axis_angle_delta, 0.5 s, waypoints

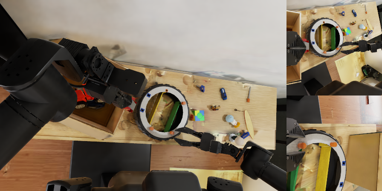R 193 -213 112, 11 71 -70, 99 -16 0, 31. L 314 113 419, -20 -54 -82, -94 34 0, 0. Camera 277 230 1019, 9 -27 -96, 8 -96 28

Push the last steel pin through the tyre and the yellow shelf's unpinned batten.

right position: -0.6 -5.0 5.7; rotation: -0.68 -0.25 -0.68 0.6; gripper: 3.2
left position: 0.0 0.0 0.0
